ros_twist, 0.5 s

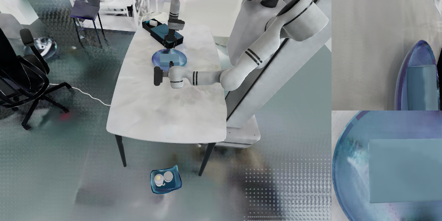R 417 -214 83, 8 2 -100, 99 13 8, 63. L 388 28 72, 13 -82 -56, 3 -56 83, 64. Camera 352 754 700, 4 -55 -83, -99 -11 2

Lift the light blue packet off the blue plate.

right_twist: {linear: {x: 0.000, y: 0.000, z: 0.000}, angular: {x: 0.00, y: 0.00, z: 0.00}}
right_gripper: {position: 0.064}
left_twist: {linear: {x: 0.020, y: -0.072, z: -0.040}, angular: {x: -0.18, y: -0.05, z: 0.26}}
left_gripper: {position: 0.064}
